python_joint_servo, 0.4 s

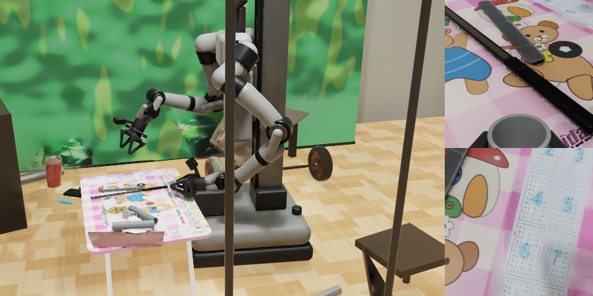R joints 14 19 -19 -130 5 73 -3, 474 -84 137, 52 23 -82, 41 -91 0, 89. L joints 48 34 -16 -101 -3 -38 3, 290 89 40, 92 -37 -15, -38 -93 0, 25. Torso joints 283. Base. Camera 332 1915 857, -12 -93 -34, -99 13 0
right.servo_j([0.238, 0.339, -0.329, -2.272, 0.094, 1.271, -0.050])
right.gripper.move(0.089)
left.servo_j([0.835, 0.593, -0.274, -1.763, -0.053, -0.663, 0.045])
left.gripper.move(0.025)
torso.move(0.283)
base.move(0.000, 0.000, 0.000)

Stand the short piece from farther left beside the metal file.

left.servo_j([0.825, 0.581, -0.275, -1.734, -0.052, -0.683, 0.046])
left.gripper.move(0.000)
